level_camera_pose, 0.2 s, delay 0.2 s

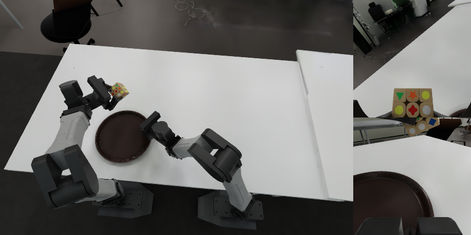R -145 801 359, -74 28 61, 64 1 77, 0. L -252 648 451, 61 31 73, 63 36 -68, 52. Camera 820, 2 89 46, 100 -2 0
R464700340426528561564501577000 L437662363561531573563536432052

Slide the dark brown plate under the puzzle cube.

R485708345441538571577501564000 L437662363561531573563536432012
